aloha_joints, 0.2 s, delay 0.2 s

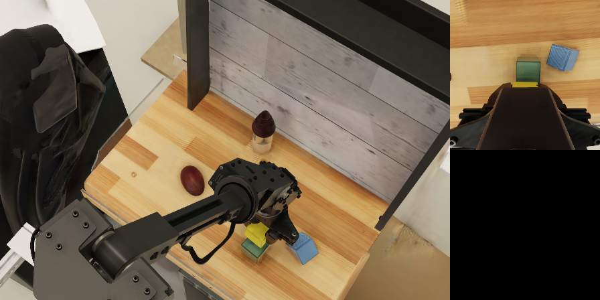R joints -10 5 38 2 47 -7, 253 -40 63, 0 1 -100, -8 -100 -1, 29. Camera 14 -150 853, 35 25 -90, 58 -82 0
[-0.178, 0.087, 0.656, 0.040, 0.825, -0.129, 0.51]

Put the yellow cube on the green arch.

[-0.183, 0.105, 0.651, 0.034, 0.806, -0.128, 0.24]
